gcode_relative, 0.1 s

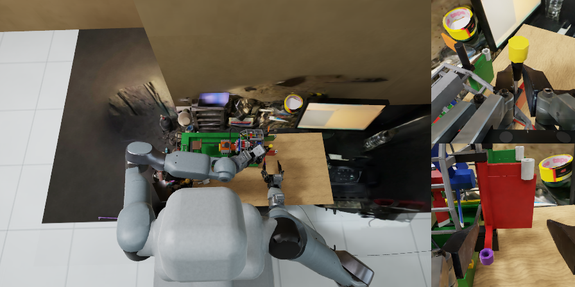R 320 -317 252, 97 -4 -25, -4 -100 0, 70. L 365 -285 363, 44 -76 -48, -87 -49 -1, 10. Camera 60 -28 1460, 29 0 -96, -3 -100 -1

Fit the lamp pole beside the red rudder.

T1 G91 G1 X0.0 Y0.0 Z0.0 A0.0 B0.0 C0.0 S70.9
T2 G91 G1 X0.0 Y0.1 Z-2.1 A0.0 B0.0 C0.0 S0.0
